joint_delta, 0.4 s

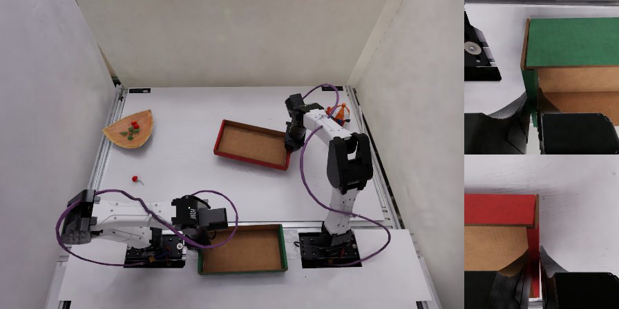R joints 13 113 87 -53 2 28, 371 -203 43, 20 1 -98, -24 -97 -6, 8. L joints -84 67 44 -66 0 -85, -16 135 54, 0 -2 -100, 4 -100 2, 8. Camera -181 18 937, 51 1 -86, 0 -100 -1

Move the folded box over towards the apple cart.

R500499500500500500492 L736568588497494698492
